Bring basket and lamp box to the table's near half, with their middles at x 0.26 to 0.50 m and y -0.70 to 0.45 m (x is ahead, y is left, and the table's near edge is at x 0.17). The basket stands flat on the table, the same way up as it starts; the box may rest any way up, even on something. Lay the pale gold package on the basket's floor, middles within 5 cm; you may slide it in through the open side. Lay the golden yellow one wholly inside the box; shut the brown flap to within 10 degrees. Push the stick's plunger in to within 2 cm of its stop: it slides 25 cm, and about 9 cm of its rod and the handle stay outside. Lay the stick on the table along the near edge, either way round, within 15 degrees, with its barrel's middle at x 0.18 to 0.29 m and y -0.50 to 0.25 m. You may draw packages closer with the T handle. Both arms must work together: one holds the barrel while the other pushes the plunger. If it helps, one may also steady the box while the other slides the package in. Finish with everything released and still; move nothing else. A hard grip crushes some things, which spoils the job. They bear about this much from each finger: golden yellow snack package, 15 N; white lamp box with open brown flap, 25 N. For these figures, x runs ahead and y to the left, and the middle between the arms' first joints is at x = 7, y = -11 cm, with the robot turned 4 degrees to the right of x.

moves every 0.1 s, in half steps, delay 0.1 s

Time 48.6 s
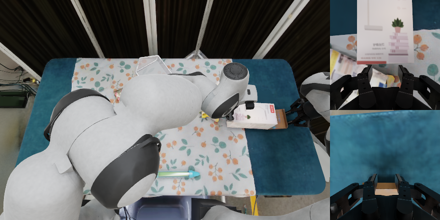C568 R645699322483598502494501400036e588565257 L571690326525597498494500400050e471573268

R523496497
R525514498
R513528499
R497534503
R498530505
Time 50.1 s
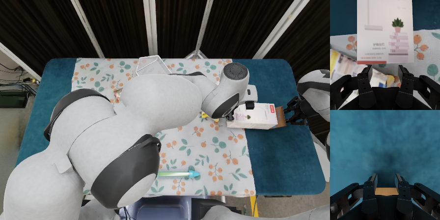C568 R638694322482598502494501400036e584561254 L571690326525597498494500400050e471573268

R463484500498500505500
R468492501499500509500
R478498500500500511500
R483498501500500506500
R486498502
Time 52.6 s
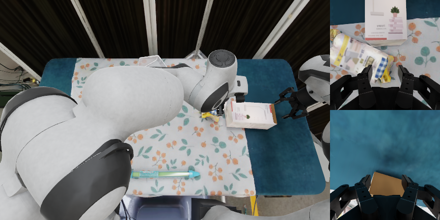C568 R632691330472596492531501405060e586565258 L556677328525597498491500400052e460562263

R502504540495464504500 L430492519499518503530
R500504541494464502500 L432496518499520503521
R497502538497466503500 L434496519501518502511
R494502533497466503500 L432496520501518502500
R490504528494464502500 L432498518499520503500
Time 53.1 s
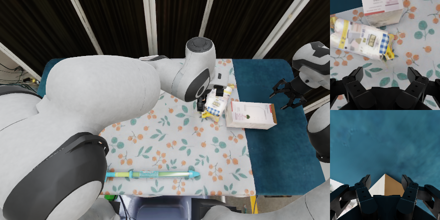C568 R631692340473594481561501420060e589573266 L538675334522597494475500403084e452558262

R486506528494464502500 L432496520499520503500
R476508525496466502500 L431496521501520502500
R475506519496466502500 L432496518501520502500
R466508512494464502500 L432498518501520502500
R459510511494464502500 L432496520501518502500
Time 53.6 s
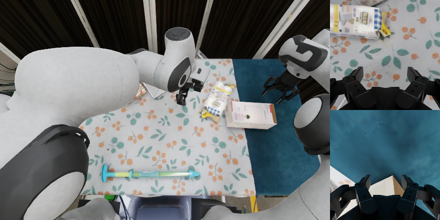C568 R625693346479593470583501445060e587579271 L521675340519598491457500410084e446556262

R451512503496466500500 L431496521499518503500
R446512497496466500500 L431496521500520504500
R440512493496464500500 L431498522502520504500
R439512495496466500500 L431498522502520504500
R447512492497468499500 L431498521501520502500
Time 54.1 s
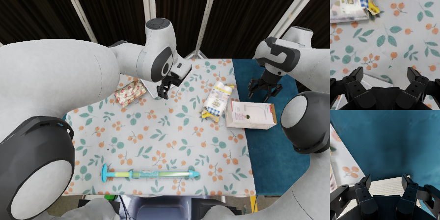C568 R610697347489591460597501476060e581579274 L504674346515598489441500419084e442555262

R450512491497470499500 L429496521501518502500
R471510478497482499500 L457496512501510502500
R488508471499492498500 L487498501
R504506464 L507500495
R503504460
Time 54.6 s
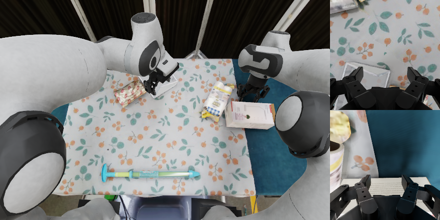C568 R600700342496590457600501493060e577575273 L494674349513598488433500426084e439555262

R500502463 L490500502
R499500468 L494500500
R502500473
R503500486
R503500488
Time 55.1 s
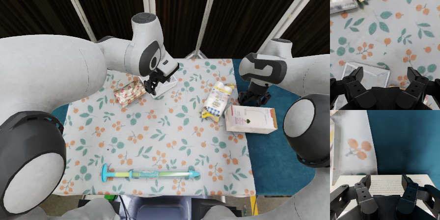C568 R600700334497590458600501493060e576570269 L494674349513598488433500426084e439555262

R503500488
R503498481
R502498484
R502500484
R503500488
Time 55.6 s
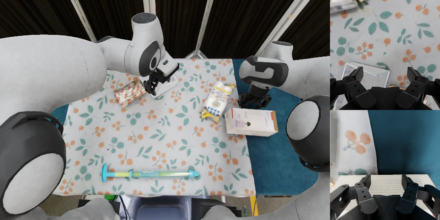C568 R599700331497590458600501493060e576568267 L494674349512599488433500426084e439555262

R503500492
R504498498
R504500498
hold
hold
hold
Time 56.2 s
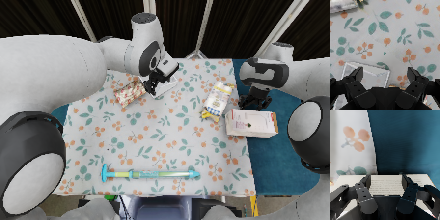C568 R600700330497590458600500494060e576567266 L494674349512599488433500426084e439555262

hold
hold
R498478516500500500480 L484502509500504500500
R496454532500500500480 L468502516500508500500
R489434540502496504483 L463504520500508500500
R480434535505494507493 L473504518500506500500
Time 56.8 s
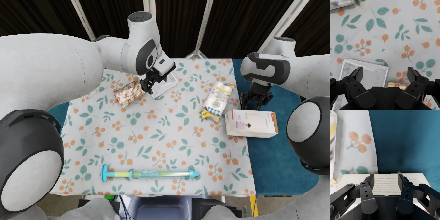C568 R600696333498591458600500494047e575567266 L490674350512599488431500427084e438555262

R480446526507494506500 L484504513500506500500
R471456530507494506500 L475502517501508502500
R458464535508492508500 L465502521501508502500
R447478540508490508500 L464504522500508500500
R444486537506492508500 L465504519502508499500
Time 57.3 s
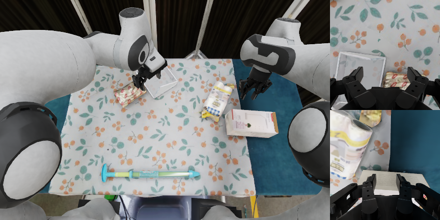C568 R592682343496593464600505502040e572563263 L481674354510599488426499432084e436556264

R442494538506492508500 L465504519502508499500
R441496540508492508500 L465504521500510500500
R441498540507492506500 L465504521500510500500
R440498538506492508500 L464504524500508500500
R443498539506492508500 L465504521501508502500
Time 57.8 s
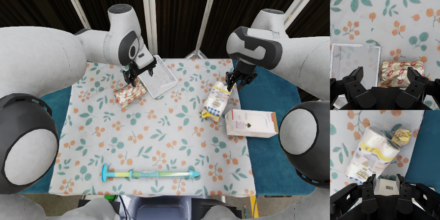C568 R578680351494595469599510510040e569564265 L473675359509599488422500438084e433557266

R444498541506492508500 L465504521501508502500
R441496540506490508500 L467506520500508500500
R439498541506490508500 L463506520500508500500
R443498539506492508500 L463508520500508500500
R443498539506492508500 L467510520502506499500
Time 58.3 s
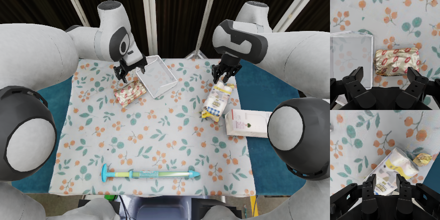C568 R561679362489596474596516521040e567567269 L462676364507599488417499444084e430558268

R441496540506490508500 L467514520500506500500
R441496540506490508500 L465516521
R441496540505492511500 L468520522
R443496539505492511500 L469520520500504500500
R443496539504490509500 L471522519
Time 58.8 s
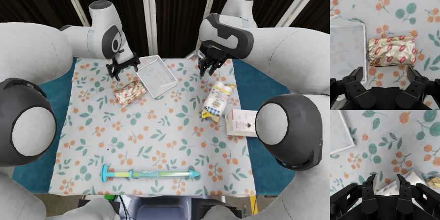C568 R545678372484596478593522530040e564572274 L453680368507599488415499447084e428561272

R440496538504490509500 L471524519
R438496539504490509500 L471526519
R443496539502490510500 L471526519
R443496539502490510500 L472524521
R441496540502490510500 L472524521
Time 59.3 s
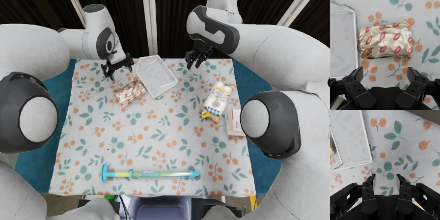C568 R530678381479596480587527540040e560580280 L445686372506599488415499448084e425565276

R467496525502496506500 L484516513
R472496521500496506500 L496506506
R473494522501494508500 L505498502
R461496525501494508500 L503500501
R477500516
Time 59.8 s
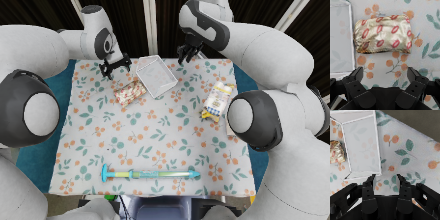C568 R520677388475595481583532546040e557588285 L442688374507599488415499448084e424567278

R485498511501498502500
R488496512502496504500
R482498514
R483500511
R489498509499498503500
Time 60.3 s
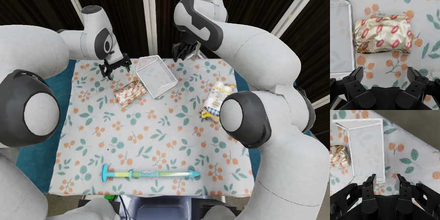C568 R515677391473594481581533549040e554593287 L442688374507599488415499448084e424567278

R491496508
R489498509500498504500
R487498510
R492498506
R499498503
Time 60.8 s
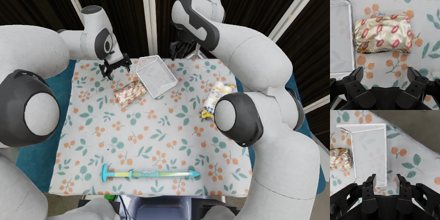C568 R512677393472594481579534550040e553597289 L442688374506599488415499448084e424567278

hold
hold
hold
hold
R491526495500498500500
R483552490
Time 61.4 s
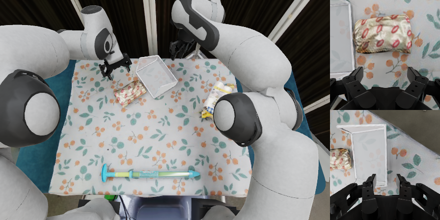C568 R512677393472594480579534550040e552598289 L442688374506599488415499448084e424567278

R477572488503496501500
R480568489
R485554489
R485552489
R486546493
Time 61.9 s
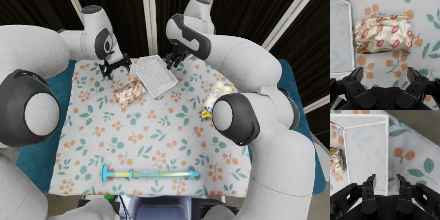C568 R507693389471594480578535552040e552600289 L442688374507599488415499448084e424567278

R489538494
R495524498
R497520497
R497512499
R498504501
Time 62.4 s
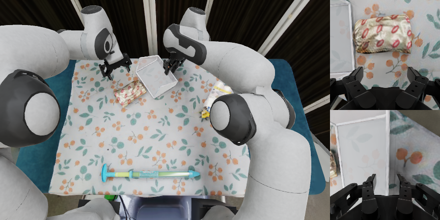C568 R504701388471594480578535552040e551602290 L442688374507599488415499448084e424567278

R501498502500500500460
R501498502499500498460
R503500501499500498464
R501502502500500500473
R500502500500500500482
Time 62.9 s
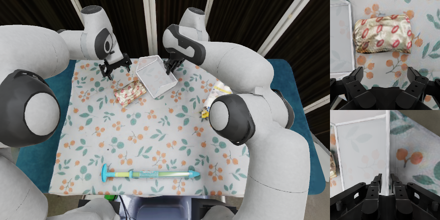C568 R504701388472594480578534552013e551603290 L442688374507599488415499448084e424567278

R500500500500500500491
R500500500500500500493
R500500500500500500493
R500500500500500500493
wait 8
R504486505
R509470507
R512436508
R510412504
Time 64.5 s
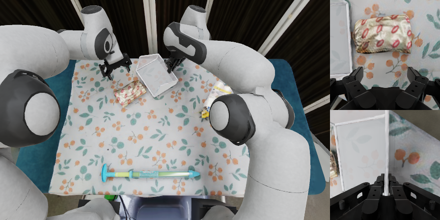C568 R505697389472594481578534552008e551602290 L442688374507599488415499448084e424567278

R503438501
R498480496
R498512496
R498504501
R501490502
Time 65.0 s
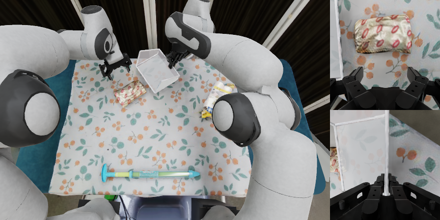C568 R506689389472594480578534552008e552598289 L442688374507599488415499448084e424567278

R499492498
hold
hold
hold
hold
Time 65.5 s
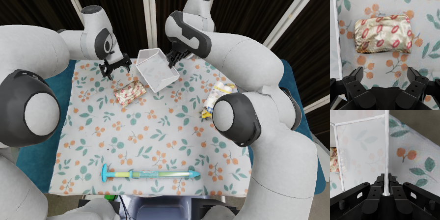C568 R506688389472594480578534552008e552597288 L442688374507599488415499448084e424567278

hold
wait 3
R495496472500512500493
R489490444500526500493
R490488424502530499493
R490488426502530499493
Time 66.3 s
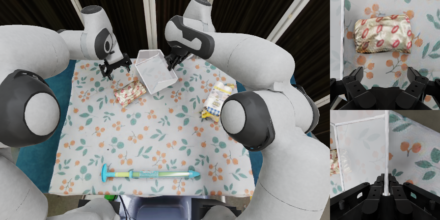C568 R505687383470594483584535542008e554588284 L442688374507599488415499448084e424567278

R489496433500530500493
R488498431500530500493
R488496431502532499493
R488498431503532501493
R486502432503530501493
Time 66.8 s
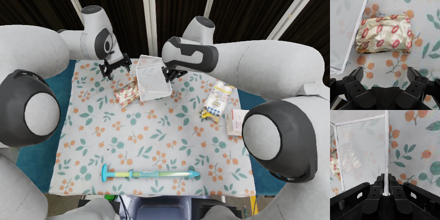C568 R502685364466594493592534517008e555568271 L442688374507599488415499448084e424567278

R487504434500530500493
R487500434500530500493
R487498434502530499493
R489500433502530499493
R486502432502530499493
